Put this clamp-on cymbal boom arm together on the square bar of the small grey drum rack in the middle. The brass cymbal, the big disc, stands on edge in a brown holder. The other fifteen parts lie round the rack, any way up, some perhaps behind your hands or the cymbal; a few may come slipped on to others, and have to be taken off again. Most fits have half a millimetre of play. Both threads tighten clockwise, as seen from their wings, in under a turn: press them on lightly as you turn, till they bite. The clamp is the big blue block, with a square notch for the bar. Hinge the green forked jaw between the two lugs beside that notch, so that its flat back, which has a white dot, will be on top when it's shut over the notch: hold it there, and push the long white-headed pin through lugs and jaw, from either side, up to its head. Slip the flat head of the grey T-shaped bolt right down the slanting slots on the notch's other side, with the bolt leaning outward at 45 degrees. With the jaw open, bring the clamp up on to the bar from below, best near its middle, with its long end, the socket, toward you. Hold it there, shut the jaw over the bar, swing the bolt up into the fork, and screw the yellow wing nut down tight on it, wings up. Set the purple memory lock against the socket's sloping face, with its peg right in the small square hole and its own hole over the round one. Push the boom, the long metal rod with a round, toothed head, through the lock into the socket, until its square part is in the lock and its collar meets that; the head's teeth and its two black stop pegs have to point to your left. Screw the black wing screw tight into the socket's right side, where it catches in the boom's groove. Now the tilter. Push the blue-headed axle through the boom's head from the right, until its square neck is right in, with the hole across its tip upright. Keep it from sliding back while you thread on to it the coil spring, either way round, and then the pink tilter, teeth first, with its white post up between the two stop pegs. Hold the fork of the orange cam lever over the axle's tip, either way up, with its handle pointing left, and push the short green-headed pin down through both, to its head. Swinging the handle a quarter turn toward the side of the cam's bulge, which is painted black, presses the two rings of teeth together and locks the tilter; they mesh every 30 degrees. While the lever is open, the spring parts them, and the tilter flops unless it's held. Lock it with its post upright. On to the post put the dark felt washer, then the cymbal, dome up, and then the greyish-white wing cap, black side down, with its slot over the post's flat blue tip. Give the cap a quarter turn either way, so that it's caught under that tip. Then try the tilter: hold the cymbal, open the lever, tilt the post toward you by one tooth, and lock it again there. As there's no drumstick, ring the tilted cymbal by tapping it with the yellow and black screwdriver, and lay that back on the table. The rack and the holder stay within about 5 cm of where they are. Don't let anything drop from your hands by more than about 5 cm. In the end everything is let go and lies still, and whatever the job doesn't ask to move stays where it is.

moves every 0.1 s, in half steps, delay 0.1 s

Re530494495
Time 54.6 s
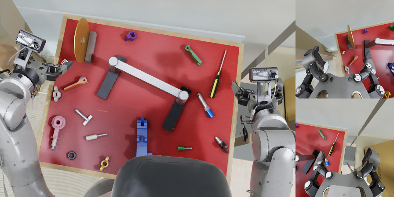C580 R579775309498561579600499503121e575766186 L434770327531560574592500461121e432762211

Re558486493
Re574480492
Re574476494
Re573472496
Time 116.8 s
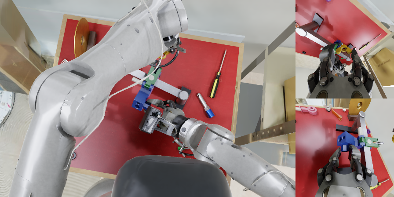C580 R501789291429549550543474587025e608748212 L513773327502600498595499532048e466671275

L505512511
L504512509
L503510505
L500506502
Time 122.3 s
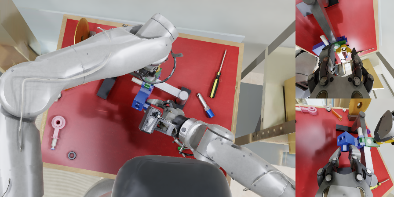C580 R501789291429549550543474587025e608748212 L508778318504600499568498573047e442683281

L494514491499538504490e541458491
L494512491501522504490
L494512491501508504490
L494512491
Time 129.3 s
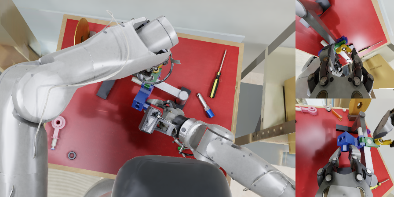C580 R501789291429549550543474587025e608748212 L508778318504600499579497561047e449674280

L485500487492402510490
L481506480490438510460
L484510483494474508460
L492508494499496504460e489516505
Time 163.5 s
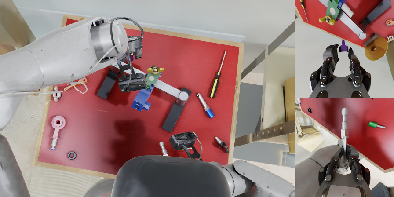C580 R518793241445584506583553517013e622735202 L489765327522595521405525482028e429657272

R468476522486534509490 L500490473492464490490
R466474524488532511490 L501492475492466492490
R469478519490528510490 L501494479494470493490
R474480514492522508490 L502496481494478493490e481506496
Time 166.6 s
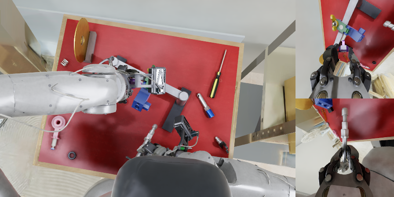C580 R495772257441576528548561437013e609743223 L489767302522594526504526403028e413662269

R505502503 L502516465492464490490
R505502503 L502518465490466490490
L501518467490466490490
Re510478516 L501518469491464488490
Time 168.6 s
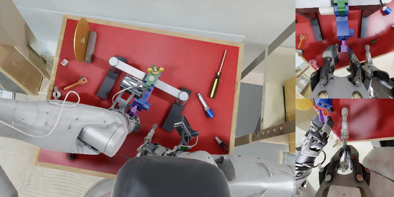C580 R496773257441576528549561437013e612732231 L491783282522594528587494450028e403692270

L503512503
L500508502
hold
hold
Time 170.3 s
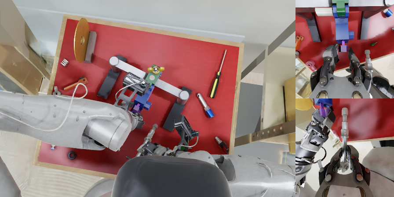C580 R496773257441576528549561437013e612732231 L493786284522594526587493452028e407690273

L502508516
L501506514e516482509
L498504511e514482507
L496500509
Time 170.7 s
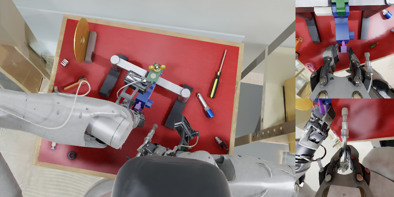C580 R496773257441576528549561437013e612732231 L494786285522594526587492452028e409689274

L495500507
hold
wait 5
L498498500493498506490
L500496498486498511490
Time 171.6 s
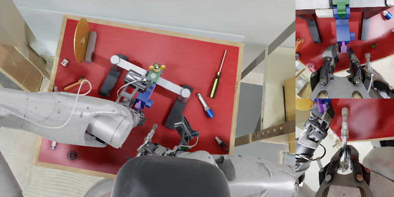C580 R496773257441576528549561437013e612732231 L493786286522594525588493452028e410688274

L502494500482496512490
L502494500482496512490
L502496500491498506490e526472508
Le515480505
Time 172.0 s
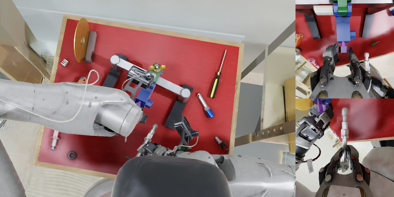C580 R496773257441576528549561437013e612732231 L493785285514598515589494455028e415685276

hold
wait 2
L502500502
L505502503498500500490
L505502505
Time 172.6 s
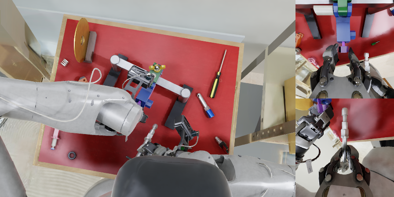C580 R496773257441576528549561437013e612732231 L493785286513598515589495455028e417682277

L503504505e519480504
L503504503e521476503
L501502504
hold
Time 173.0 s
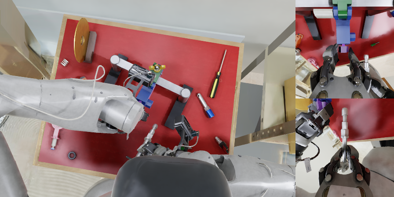C580 R496773257441576528549561437013e612732231 L494786287513598514589495455028e419679277

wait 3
L502502502
L503504503
L503504505
L504506507e521484503
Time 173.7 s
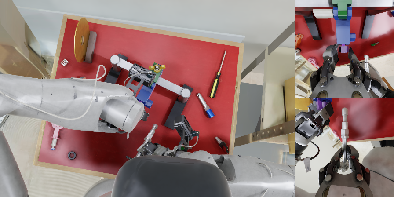C580 R496773257441576528549561437013e612732231 L494786287513598514589495455028e420679277

L504504507e519484504
L501504506
L501502504
L501502504
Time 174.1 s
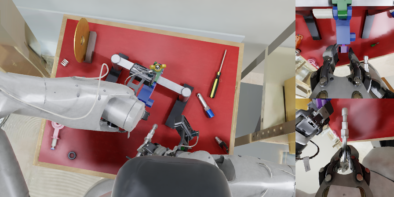C580 R496773257441576528549561437013e612732231 L494786287513598514589494455028e422677278

L501504504
L501502504
L501502504
L500502502
L500502502
L500502502
L500502502
L500502502
L501502504
L500502502500500500514
L500502502500500502511
L501502504500500500509
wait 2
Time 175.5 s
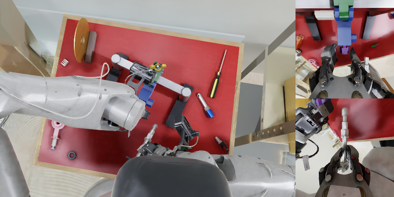C580 R496773257441576528549561437013e612732231 L494787288512598514589495455038e422677278

hold
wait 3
L501498496509500496500
L499496496521500491500
L498496492523500491500
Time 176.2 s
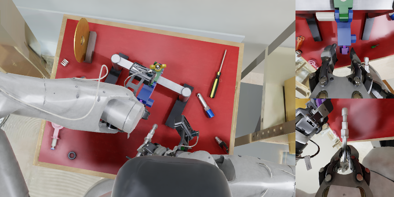C580 R496773257441576528549561437013e612732231 L494786288515597519589496455038e421678277

L500496492521498491500e489506498
L503498493511500493500e500498500
L497502495
hold
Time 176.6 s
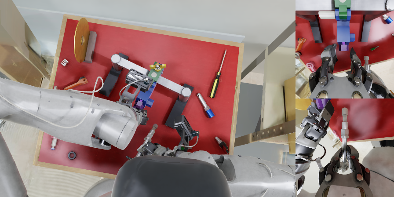C580 R496773257441576528549561437013e612732231 L494786287519593530589496455038e418679277

hold
hold
L500502500515500495500
L502504502530498489500
L499510488517498492500
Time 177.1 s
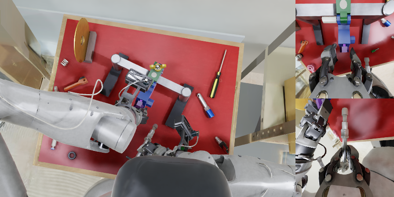C580 R496773257441576528549561437013e612732231 L495786289522590539589498455038e418681277

L501508487e504504501
L500498500e509488502
L498498502
hold
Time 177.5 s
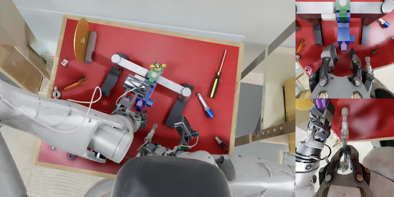C580 R496773257441576528549561437013e612732231 L494787288524587542589497455038e417684277

hold
hold
L500500500500500500462
L500500500500500500462
L500500500500500500474
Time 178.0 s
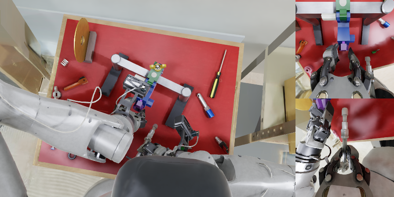C580 R496773257441576528549561437013e612732231 L494787288524588542589497455027e417683277

L500500500500500500474
L500500500500500500474
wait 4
L500498500493500506490
L500496498486500509490
L500496500482498510490
L500496500481498508490e542444503
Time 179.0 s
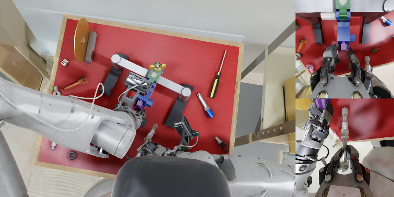C580 R496773257441576528549561437013e612732231 L494786287520591536590498456027e419680277

L500496500489498505490e533456501
hold
L500502502
L502502502
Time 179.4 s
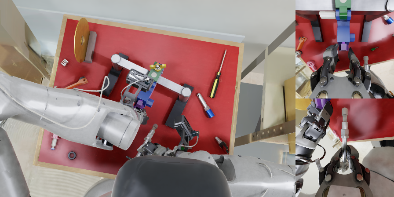C580 R496773257441576528549561437013e612732231 L495785287517594530590498457027e424674277

L501504504
L501504504e527476500
L503504503e533472501
L501502504
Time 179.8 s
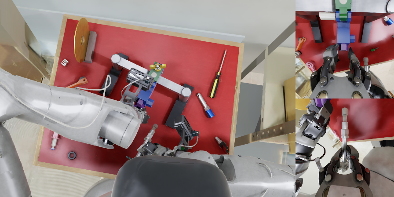C580 R496773257441576528549561437013e612732231 L495786288517594530590497457027e426672278

hold
hold
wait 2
L500502502500500500514
L500502502500500500512
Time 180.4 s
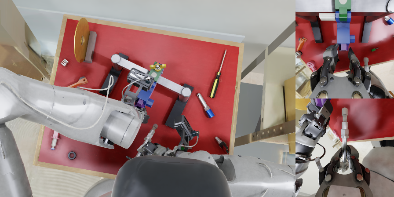C580 R496773257441576528549561437013e612732231 L495786288517594530590498457028e428670277

L500500502500500500510
hold
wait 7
L496480493
L493458487
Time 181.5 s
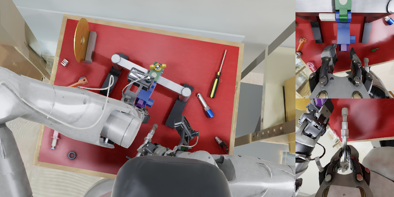C580 R496773257441576528549561437013e612732231 L495786288517594530590498457038e428670277

L494454493503510495500
L496460499506522492500e484448473
L486480509508528492500e482456475
L482492518510532490500
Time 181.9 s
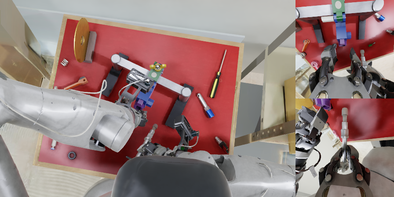C580 R496773257441576528549561437013e612732231 L495778286524592530584495446038e424662273

L480500521508532490500
Re503490505 L480502521508532490500
Re504488507 L481502523510532490500
L479502525510530490500
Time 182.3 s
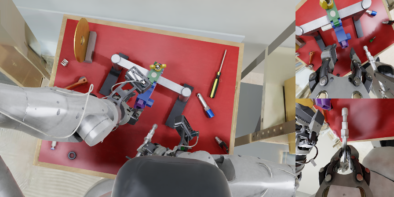C580 R496773257441576528548561437013e612732232 L492778289540588527567493426038e420658270

L481500525510532490500
L481500525510532490500e469508490
L481500525510530490500e468512493
L483502524510530488500
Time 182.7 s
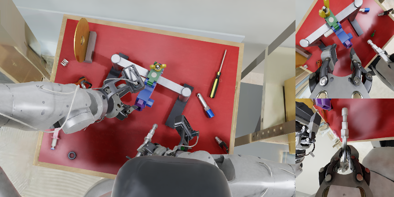C580 R496773258441576528549561437013e612731232 L490777293553582521545494411038e415658268

L482502522510532490500
L481502523508532490500
L482504522508532490500
L483506524510532490500
